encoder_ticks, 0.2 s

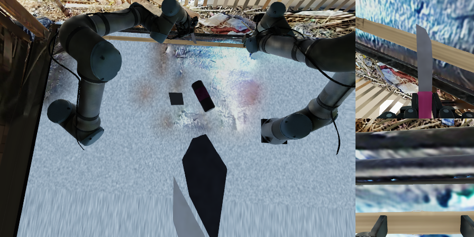R joints -63 -114 -116 -41 91 27, 527 -427 5, 1 0 -100, -1 -100 0, 88. L joints -125 -130 -85 -27 84 127, 567 -41 85, 28 -34 -90, -22 89 -41, 20. Camera -162 -10 1109, 18 1 -98, 7 -100 0
1333,755,733,1576,3085,2358,88,629,564,1080,1736,2998,3497,20

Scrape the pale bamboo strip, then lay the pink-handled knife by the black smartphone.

1333,755,733,1576,3085,2358,87,601,455,1198,1813,2972,3629,0
